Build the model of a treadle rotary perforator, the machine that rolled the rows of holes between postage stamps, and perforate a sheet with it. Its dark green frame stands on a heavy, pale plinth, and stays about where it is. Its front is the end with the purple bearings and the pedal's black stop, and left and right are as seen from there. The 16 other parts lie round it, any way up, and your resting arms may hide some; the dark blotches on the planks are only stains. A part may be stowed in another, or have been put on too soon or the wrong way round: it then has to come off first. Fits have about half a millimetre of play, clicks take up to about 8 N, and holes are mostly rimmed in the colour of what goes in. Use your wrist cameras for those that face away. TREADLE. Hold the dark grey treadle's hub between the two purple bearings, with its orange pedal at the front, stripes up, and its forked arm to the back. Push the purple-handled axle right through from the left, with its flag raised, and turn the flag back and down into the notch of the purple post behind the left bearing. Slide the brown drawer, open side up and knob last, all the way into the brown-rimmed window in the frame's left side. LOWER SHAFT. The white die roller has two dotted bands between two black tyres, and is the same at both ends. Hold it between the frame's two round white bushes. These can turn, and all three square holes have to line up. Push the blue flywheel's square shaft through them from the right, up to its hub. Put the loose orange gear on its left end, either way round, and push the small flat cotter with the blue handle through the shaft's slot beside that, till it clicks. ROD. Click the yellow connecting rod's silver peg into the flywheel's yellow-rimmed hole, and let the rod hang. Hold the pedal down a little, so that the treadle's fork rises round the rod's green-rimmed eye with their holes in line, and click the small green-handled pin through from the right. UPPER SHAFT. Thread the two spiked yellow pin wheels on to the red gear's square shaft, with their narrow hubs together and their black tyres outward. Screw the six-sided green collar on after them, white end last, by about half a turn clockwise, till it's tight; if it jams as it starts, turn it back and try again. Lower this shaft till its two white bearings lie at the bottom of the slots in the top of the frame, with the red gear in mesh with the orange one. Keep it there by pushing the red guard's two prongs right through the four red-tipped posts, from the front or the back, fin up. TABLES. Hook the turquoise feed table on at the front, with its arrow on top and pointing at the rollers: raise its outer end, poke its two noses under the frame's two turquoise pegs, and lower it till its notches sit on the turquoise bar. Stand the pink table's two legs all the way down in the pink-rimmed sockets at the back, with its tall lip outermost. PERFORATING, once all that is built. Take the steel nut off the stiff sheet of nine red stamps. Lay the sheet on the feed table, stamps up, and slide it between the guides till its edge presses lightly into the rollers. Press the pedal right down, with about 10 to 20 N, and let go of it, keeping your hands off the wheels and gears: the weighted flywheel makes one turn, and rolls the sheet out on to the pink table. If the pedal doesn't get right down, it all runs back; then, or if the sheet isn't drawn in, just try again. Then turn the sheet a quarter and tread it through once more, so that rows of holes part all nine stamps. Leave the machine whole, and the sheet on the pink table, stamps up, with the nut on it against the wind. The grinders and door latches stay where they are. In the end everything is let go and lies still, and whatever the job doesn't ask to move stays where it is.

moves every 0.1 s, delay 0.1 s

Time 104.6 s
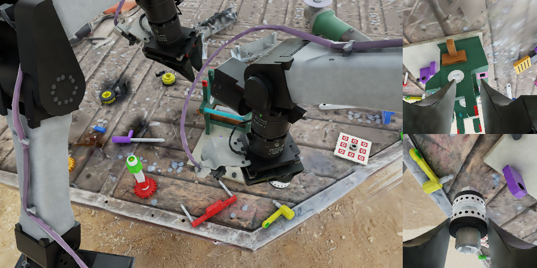C551 R531624321500600499478501598044 L486602376508599515550483585030

R494435531508523516490 L492452504518542499507
R494436534507527517490 L494454501520544500505
R495436534506530519490 L498455500522544500506
R495436535505531521490 L501455500525544500500
R494440535504531522490 L504459497526544501506
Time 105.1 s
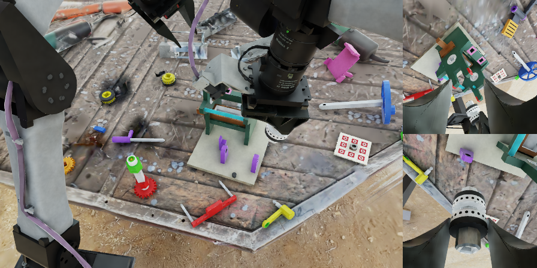C551 R529599333481598511508490599044 L485581379523591533581463546040

R494445536503531523490 L505461495526543502505
R493451539502531525490 L510471489525544503506
R493453543502532527490 L516479485524545503500
R493460543501532529490 L517483483524544504506
R493466543500531531490 L518486483524543505505
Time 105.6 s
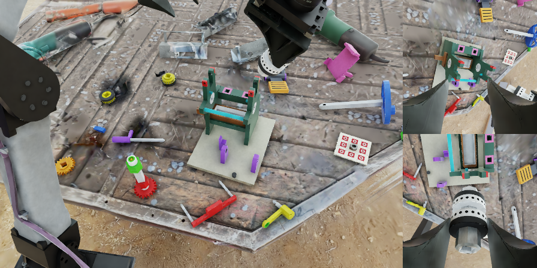C551 R527575349460585533548490587044 L487564377544576547589456488049

R495474539499529533490 L520488484526542505507
R498479534498528534490 L522489483528542504500
R500493528496525533490 L522491482529541505505
R501496524496523533490 L522492481529541505500
R499489518500519533490 L523496482530540505500
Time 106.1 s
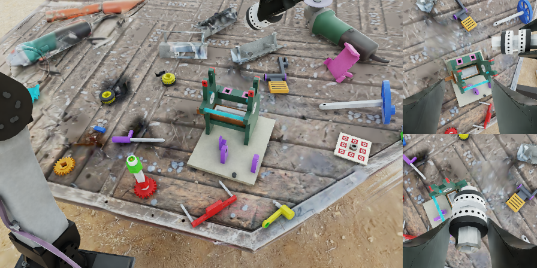C551 R523569369444561556576510564044 L493553373565559549572474436058

R499484514502517532490 L524499484531539505500
R500492513501514530490 L525503484531538506500
R501501517499512528490 L526504485532537506500
R503520518493510521490 L526507487533536507500
R502534518489508515490 L526510489534535507500
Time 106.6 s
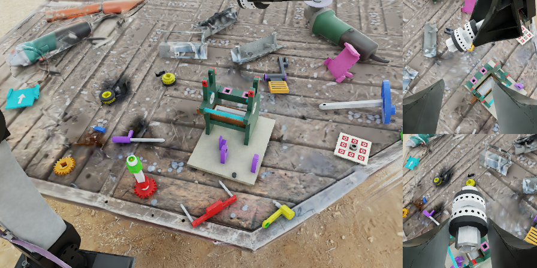C551 R520567379437532571578535552044 L500548368582543539538511408059

R502527513491505510490 L527523497533535508500
R503522509492503505490 L529535505532535510500
R505514506494502503490 L525541513531532512500
R505507505497502502490 L524544521532529514500
R505506505498502501490 L520550529529527515500
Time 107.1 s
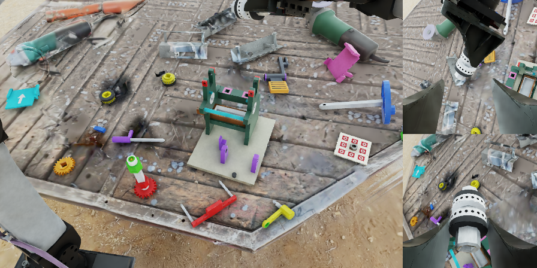C551 R519573381437531571576546547044 L506551369589537525501553415059

R505507506498502501490 L516551533528526516500
R505507505 L513542529522522513500
R503506504 L509529526518517509500
R501503502 L506517516512512504500
L506513509506508502500
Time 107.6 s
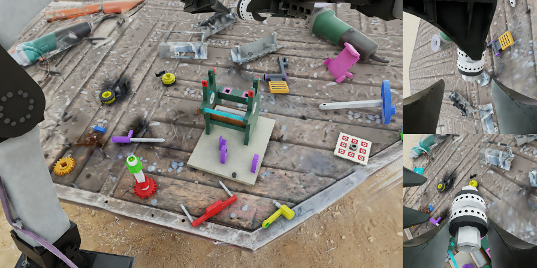C551 R520575383438532572576548544044 L509564378587547515472572436059

L506515505501506501500
L506516504499505501500
L506518504497504501500
L506518504497503501500
L504516504497502501500
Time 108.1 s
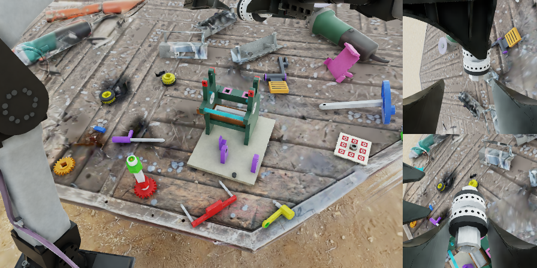C551 R520575383438532572576548544044 L510564379587547514469575442059

L502511502
L501505500
L500503500
L500503500
L500503500
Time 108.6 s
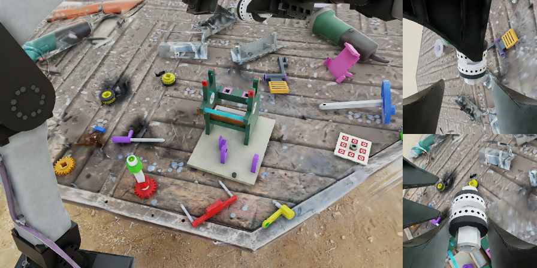C551 R520575383438532572576548544044 L511567380587547512468574441059

L500503500
L500503500
L500503500
L500503500
L500503500
L500503500
L500503500
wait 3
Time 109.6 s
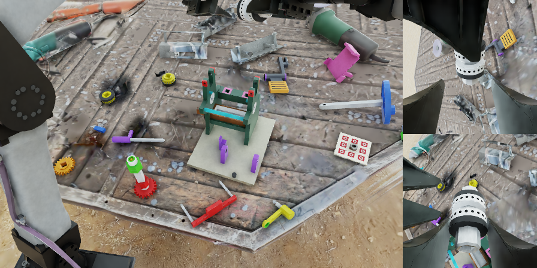C551 R520575383438532572576548544044 L511567380587548511467574441059

hold
L504509500499500502500
L507518500499499504500
L512522501498499504500
L514521502497498503500
L519517500497498502500
L521514499
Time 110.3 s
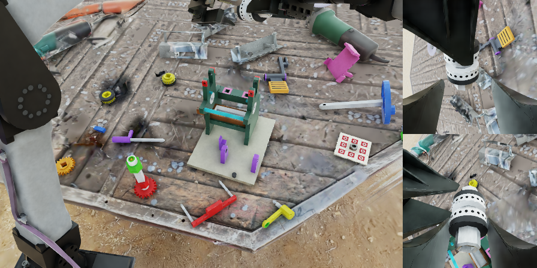C551 R520575383438532572576548544044 L513573382586550512466572440059

L521512498
L519512498
L513509498
L509506498
L504496499501500499500
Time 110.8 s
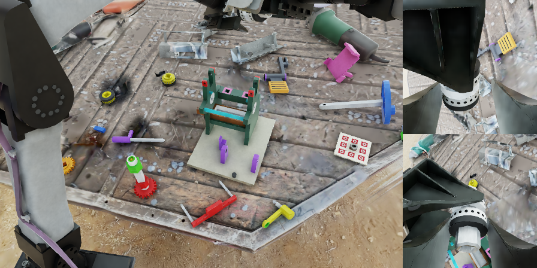C551 R520575383438532572576548544044 L519577382585551513466571439059

L502487500502501497500
L502488500502502498500
L503489497501502498500
L503488498502502498500
L503488498502502498500
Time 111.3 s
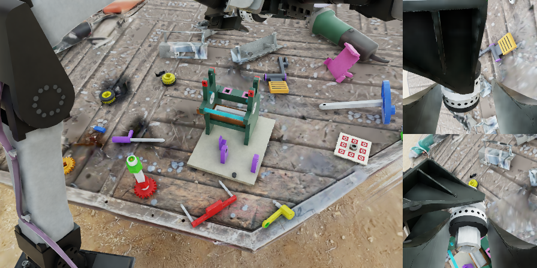C551 R520575383438532572576548544044 L520577382585551512467572439059

L503488498502502498500
L503488499502502498500
L503489499502501498500
L502493499
L501497499
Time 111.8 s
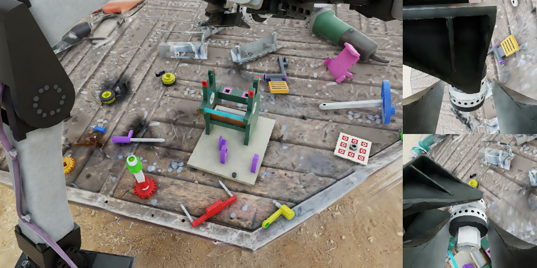C551 R520575383438532572576548544044 L520575382586549512467573440059

L501497499
L501497499
L501497499
L501497500
L500497500
L500498500
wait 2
L500499500500500500460
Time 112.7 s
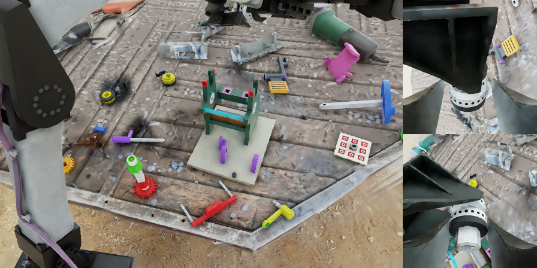C551 R520575383438532572576548544044 L520575382586549512467573440059

L500499500500500500460
L500499500501500500460
L500499500501500500460
L500499500500500500460
hold
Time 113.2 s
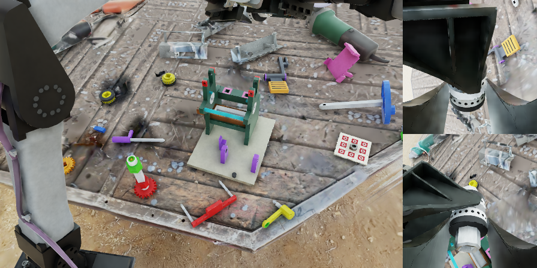C551 R520575383438532572576548544044 L520575382586549512467573440043

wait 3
R500500499500500500514
R500500499500500500512
R500501499500500500511
hold
hold
